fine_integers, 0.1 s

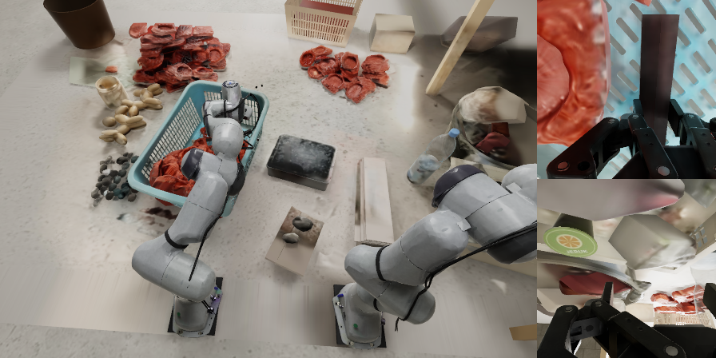R 394 -831 269, 71 2 -71, -5 100 -3, 88. L 789 244 16, 0 1 -100, 84 55 1, 30. Camera -199 13 1167, 53 4 -85, 6 -100 -1
39354,-83110,26936,-726,23542,-82,8840,78884,24381,1609,-14963,-27597,-155,3047

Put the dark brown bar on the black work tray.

37512,-78555,28026,-589,23749,231,8840,78808,24567,2321,-14975,-27634,-34,0
